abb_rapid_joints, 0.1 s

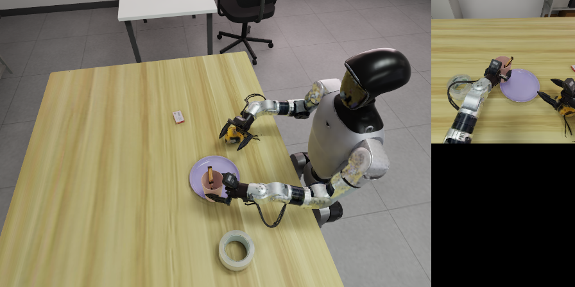R joints -4 -23 -8 -5 12 19 49, 319 -136 108, 72 64 -29, -66 75 1, 83. L joints -29 6 -9 13 -5 26 -15, 417 36 109, 85 -45 -28, 47 88 0, 70. Camera 469 428 904, -10 -58 -81, -99 16 0
T_ROB_R: MoveAbsJ [-4.1,-23.2,-7.9,-5.5,11.8,19.3,49.2], vmax, fine, tool0;
T_ROB_R: g_MoveTo 83.2;
T_ROB_L: MoveAbsJ [-29.2,6.2,-8.6,12.6,-4.8,26.0,-14.9], vmax, fine, tool0;
T_ROB_L: g_MoveTo 69.9;

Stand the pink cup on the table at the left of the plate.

T_ROB_R: g_MoveTo 84.2;
T_ROB_L: MoveAbsJ [-28.8,8.3,-5.6,12.5,-5.8,25.5,-15.5], vmax, fine, tool0;
T_ROB_L: g_MoveTo 28.7;
